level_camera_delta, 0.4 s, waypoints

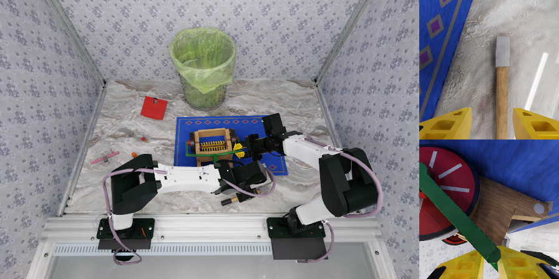R 107 767 390, -73 66 14, 19 40 -90, 10. L 144 782 246, 45 87 18, 33 2 -94, 32. Camera 853, -1 87 50, 100 1 0

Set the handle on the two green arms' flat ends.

R501499502501500499490 L520520495499503497499
